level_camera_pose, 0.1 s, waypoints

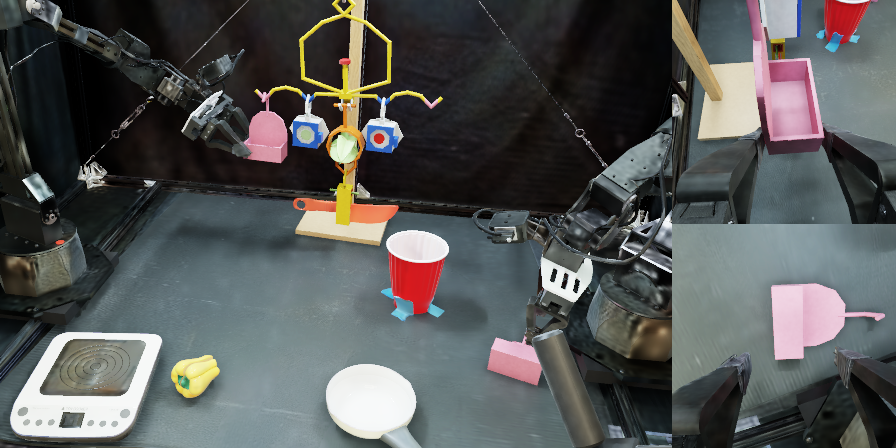R 297 526 702, -23 97 12, 43 -1 90, 62. L -143 431 1087, 84 50 -20, -24 1 -97, 38. Camera 618, 2 47 88, 100 -4 0
R574631425477597512543499590062 L464608522584550480476501403038

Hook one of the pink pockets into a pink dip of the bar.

L464608522584550480476501403058
